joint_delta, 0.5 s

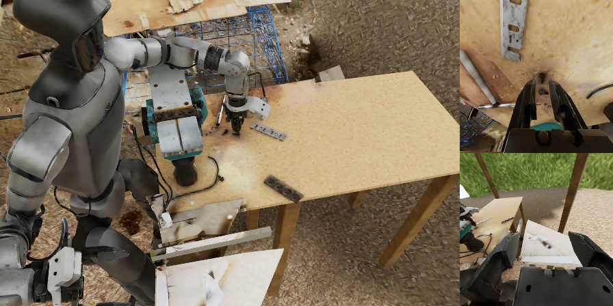R joints 15 -15 -72 -38 23 47 80, 168 -285 226, 90 36 -25, 36 -93 -5, 80. L joints -57 60 -44 31 -71 81 3, 268 269 31, 4 -1 -100, -10 -99 0, 20. Camera 394 -490 849, -12 62 -77, 98 18 -1

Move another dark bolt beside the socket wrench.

L509463494551509466508499
